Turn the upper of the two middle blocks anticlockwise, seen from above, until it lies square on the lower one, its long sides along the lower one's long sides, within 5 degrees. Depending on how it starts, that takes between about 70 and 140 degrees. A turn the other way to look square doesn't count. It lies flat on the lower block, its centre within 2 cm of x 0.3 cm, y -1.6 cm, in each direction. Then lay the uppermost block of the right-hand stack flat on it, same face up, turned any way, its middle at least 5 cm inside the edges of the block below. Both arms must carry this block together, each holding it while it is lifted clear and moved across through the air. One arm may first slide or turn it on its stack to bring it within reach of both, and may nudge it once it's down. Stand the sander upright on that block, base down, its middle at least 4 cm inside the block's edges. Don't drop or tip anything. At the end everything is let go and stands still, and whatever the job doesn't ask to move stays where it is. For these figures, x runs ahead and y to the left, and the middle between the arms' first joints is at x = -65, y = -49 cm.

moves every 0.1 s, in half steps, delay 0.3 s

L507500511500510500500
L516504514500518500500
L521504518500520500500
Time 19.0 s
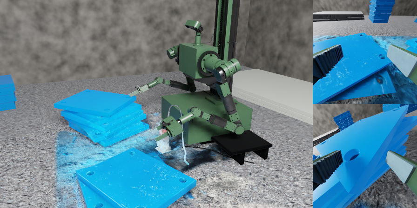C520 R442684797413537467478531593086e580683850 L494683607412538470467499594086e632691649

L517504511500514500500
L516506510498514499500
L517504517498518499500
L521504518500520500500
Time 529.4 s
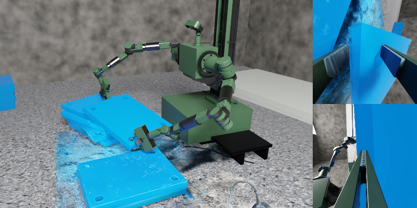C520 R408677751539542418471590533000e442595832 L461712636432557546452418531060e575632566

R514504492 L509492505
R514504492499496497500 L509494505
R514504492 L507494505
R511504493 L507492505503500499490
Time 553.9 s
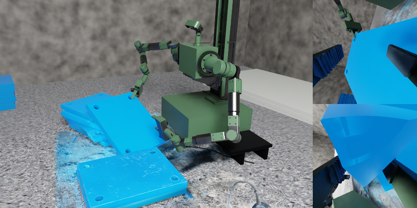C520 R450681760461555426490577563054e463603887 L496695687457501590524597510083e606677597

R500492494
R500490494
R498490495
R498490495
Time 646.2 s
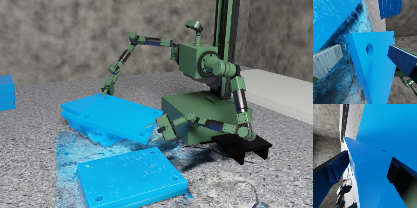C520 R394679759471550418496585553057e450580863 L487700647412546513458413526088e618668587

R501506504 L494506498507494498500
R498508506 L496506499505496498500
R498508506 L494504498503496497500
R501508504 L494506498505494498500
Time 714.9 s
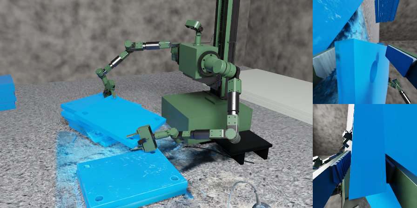C520 R414681761540543419459587526049e442592840 L456707632408534519468406514080e602673591

R500520506 L500500500500500500500
R500520506 L500500500500500500500
R502520505 L495492502
R501520504
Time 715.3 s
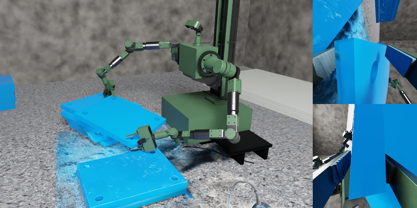C520 R414681761540543419459587526049e442592840 L456707632408535519468406515079e602672591

R501520504
R502520505
R500520506
R501520504
R501520504
R501520504
R500520506
R500520506 L500500500500500500514
R501520504
R502520505
R500520506 L501504498
R500520506
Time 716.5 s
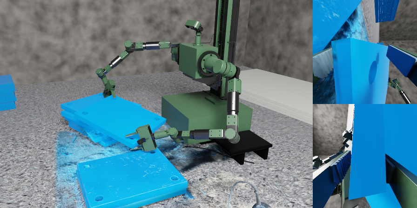C520 R414681761540543419459587526049e442592840 L456706632408534520469406515087e602672591

R501520504
R501522504
R501520504
R501522504
R500522506
R500522506
R501522504
R501522504
R501522504
R501522504
R500522506
R501522504
R501518504
R502516505502500501490
R501514504
R501512503504498499490 L502500501500500500492
R503508503 L502500501500500500492
R502506505 L500498500500500500495
R501506504 L500498500500500500494
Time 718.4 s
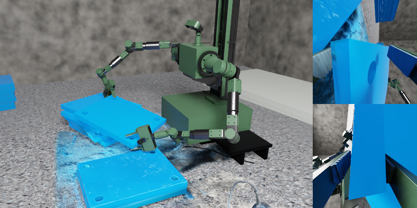C520 R414681761540543419459587526049e442592840 L456707632408534520468406515083e602673591

R501506503501500498490 L502498501500500500494
R499506502 L502498501500500500492
R499504504 L501496498500500500493
R499504502 L500498500500500500493
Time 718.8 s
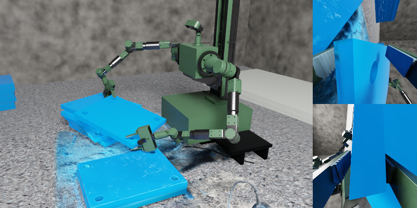C520 R414681761540544420459587527049e442592839 L456707632408535519468406515079e602672591

R501504503500500500490 L500498500500500500494
R501502503 L500496500498502499493
R499500502498500499490 L500496500498502499494
L500496500499500502493e503504503
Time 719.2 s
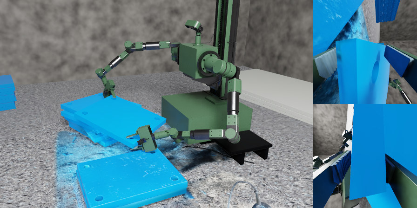C520 R414681761541543420460588527049e442593839 L456707632408535519468407515074e602672591

R500500500 L500498500499500502493e504504506
L502498501500500500492
R502500501
R500500500 L500496500498502499490
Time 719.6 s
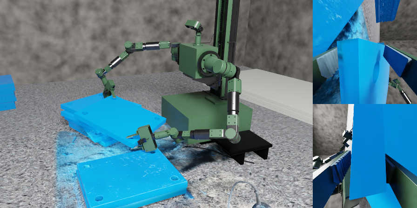C520 R414681761541543419460588526049e442593839 L457707632408535519468407515070e602672590

R501498498498500499490
L500496500500500500492
R500498500 L500498500500500500494
R501496498 L500498500500500500480
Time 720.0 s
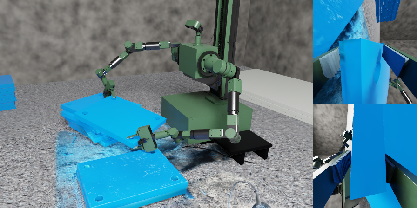C520 R414681761541543419460588526049e442593839 L457707632409536520467407516066e602672590

R503496499 L500498500499500502480
L500498500499500502460
L501498503500500500460
L499498502500500500460
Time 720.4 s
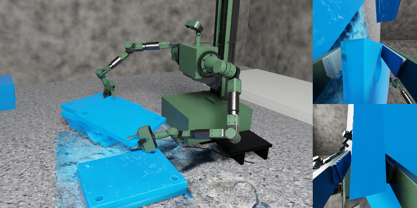C520 R414682761541543419460588526049e442594839 L457708631409536519467407516062e602671590

hold
hold
hold
hold
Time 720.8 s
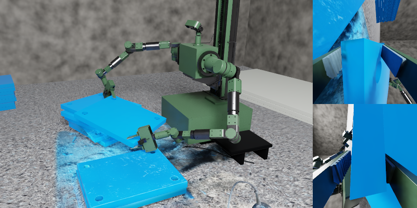C520 R414682761541543419460588526049e442594839 L457707631408536519467407516062e602672590

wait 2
R498498499 L500496500
R499496497498500499490 L499496502
R499496497 L499496502
R499494497 L499494502
R499492497498500499490 L499492502501502503490
R499492497 L499492504
R499490496497500501490 L499492504
R499488496 L499492504
R498488495 L499490504
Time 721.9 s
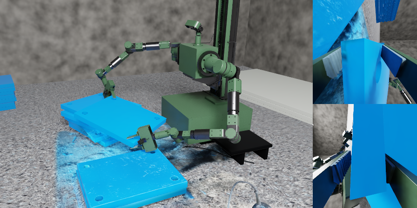C520 R414682761541543419461588526049e442594839 L457707631408535519468407516062e602672590

R498486495496500501490 L499490504501502503490
R500500500500500500460 L500500500500500500490
R500500500500500500460 L500500500500500500490
R498502499497500501460 L498492506501500503460
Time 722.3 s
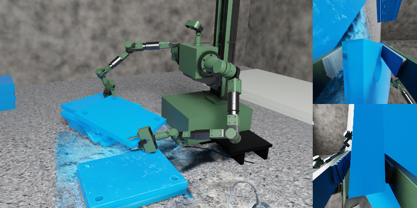C520 R415681761541542419460588525048e442593840 L458709631409536519466407516062e603672590

R499504502 L502502501501500503460
L501502503502502501460
L504510501
L503508499
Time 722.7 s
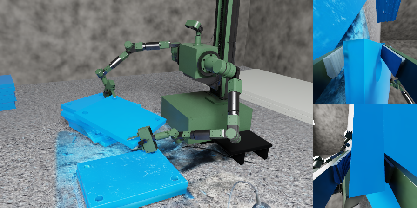C520 R415681761541541419460588524048e442593840 L457709631408535519467407516060e603672590

L502504501
hold
hold
hold
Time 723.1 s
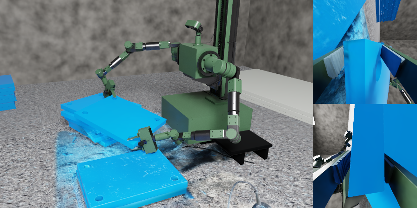C520 R415681761541541419460588524048e442593840 L457709631409535520468407515060e603672591

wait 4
R499502502
R501504503503500499490
R501504503 L502500501
R501504503
R501504504503502499490 L500498500
R501506504
R499506502
R501506504503502499490 L502498501
R501506504
R501506504505502498490
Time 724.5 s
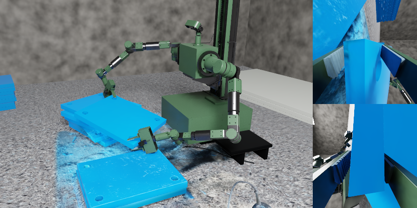C520 R415680761541541419460588525048e442593840 L458709631409535520468407515060e604672591

R502506505 L500498500499500502490e505506508
R501506504 Le505506508
R501506504
R501508504 L502498501
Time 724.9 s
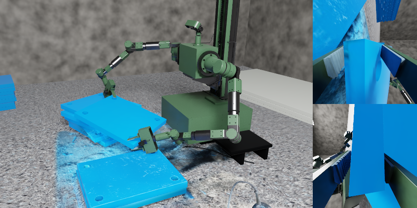C520 R415681761541542419460588526048e442592840 L458709631408535520468407515060e604673591

R500508506
R500508506504502499490
R500508506
R500508506
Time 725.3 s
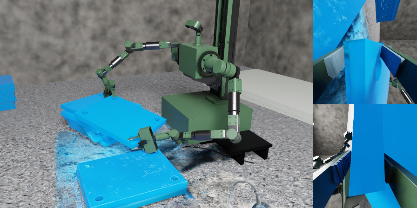C520 R415681761541542419460588526048e442592840 L458709631408535520468406515060e604673592

R500510506 L501500498
R500510506 L501500498499500497490
R500510506
R500510506 L501500498
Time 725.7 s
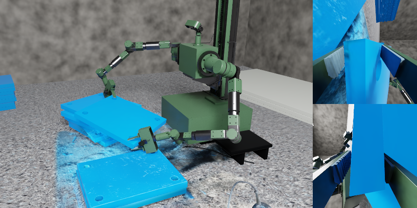C520 R415681761540542419460588526048e443592840 L458709631408534520468406515059e604673592

R499512508
R499512508
R499512508
R499512508504502499490
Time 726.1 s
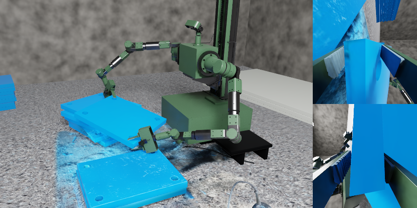C520 R415681761540542419461588526048e443593840 L458708631409535520468407516059e604672591

R499512508
R499512508 L503502499
R499512508 L503502499499500497490
R499514508
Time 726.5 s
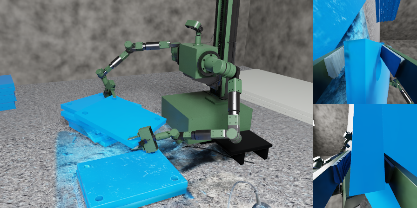C520 R415681761540542418461588526048e443593840 L458708631409535520468407516059e604672590

R499514508
R498512510
R498514510
R499514508 L501500498
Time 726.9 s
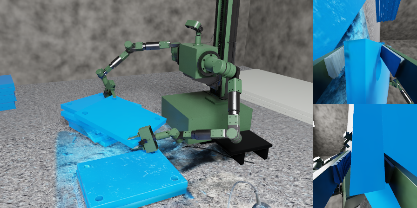C520 R415681762540542418461588526048e443593840 L458708631409536520467407516059e604671590

R497514508
R499514508
R498514510
R498512510
R499512508
R499514508
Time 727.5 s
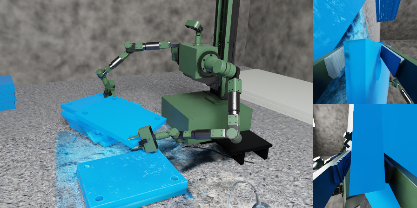C520 R415681762540541418462589526048e442593840 L458708631409536520467407516059e604671590

R499514508
R499512508
R499512508
R499512508
R499512508
R498512510
R497512508
R499512508 L501500498498498499514
R499512508 L500502500498500499512
R499514508 L499500502500500500508
R499514508
R497514509506500502490
R497514509506500502490
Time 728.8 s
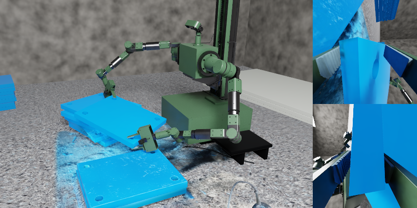C520 R415681761540541418462589526048e442593840 L458707631409536520468407518072e603671589

R497514509
R498516510
R498516510
R497516509
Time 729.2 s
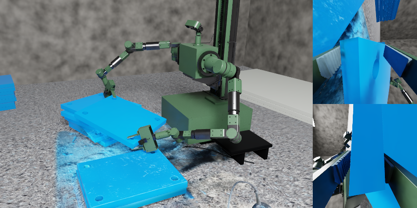C520 R415681761540541418462589526048e442593840 L458707631409536520467407517072e603671589

R497516509
R498516510
R498516510
R497516509
R497516509
R498516510
R498516510
R497516509
R497516509
R497514508
R497510508 L500498500
R500508506 L500496500
R500508506 L500496500
R498508506 L499496502
R498508506 L499494502
R501506504502500501490 L499492502
R501504504 L499492504
